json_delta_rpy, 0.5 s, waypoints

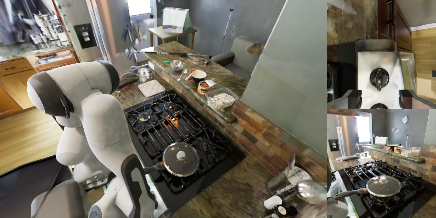R 123 -322 59, 52 -1 -85, -85 0 -52, 42. Camera 109 -512 872, 38 60 -71, 85 -53 0

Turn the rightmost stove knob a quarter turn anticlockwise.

{"arm": {"position": {"x": -0.4, "y": 6.2, "z": 5.6}, "rotation": {"roll": 0.7, "pitch": 0.3, "yaw": -0.6}, "grip": 0.56}}
